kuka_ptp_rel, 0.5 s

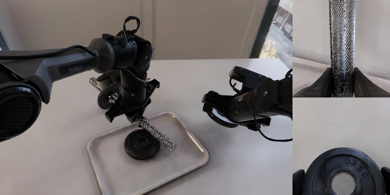R joints 12 106 -49 20 -1 12, 421 -218 49, 63 10 -77, -22 -93 -30, 94. L joints -38 135 -115 7 66 -82, 426 23 43, 20 4 -98, 67 -73 11, 25. Camera -2 -16 460, 77 1 -64, 0 -100 -2

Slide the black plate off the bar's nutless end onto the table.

R: PTP_REL {A1 -1.58, A2 2.97, A3 8.80, A4 -19.86, A5 -15.44, A6 0.18}
R: GRIP(69.6)
L: PTP_REL {A1 3.23, A2 -1.09, A3 2.39, A4 -9.29, A5 -4.79, A6 25.58}
L: GRIP(0.0)
